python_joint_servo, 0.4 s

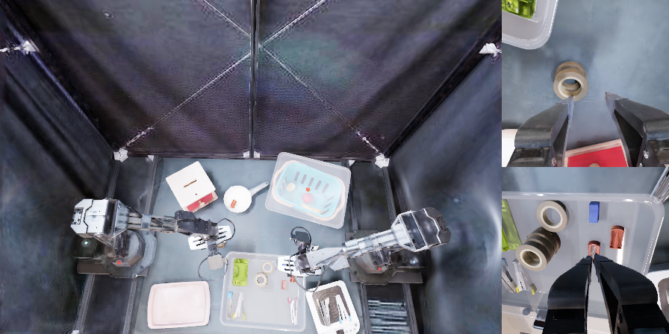R joints 13 -7 36 -4 49 109, -72 -144 91, 0 20 -98, -5 -98 -20, 0. L joints 4 3 29 0 57 74, 33 140 70, 1 0 -100, -33 94 -1, 34. Camera -222 1 1250, 44 0 -90, 2 -100 1
right.servo_j([0.233, -0.130, 0.636, -0.076, 0.847, 1.902])
right.gripper.move(0.000)
left.servo_j([0.077, 0.050, 0.511, 0.004, 0.993, 1.296])
left.gripper.move(0.034)

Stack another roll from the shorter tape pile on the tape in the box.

right.servo_j([0.245, -0.135, 0.643, -0.079, 0.849, 1.909])
left.servo_j([0.088, 0.067, 0.511, 0.005, 0.990, 1.292])
left.gripper.move(0.035)
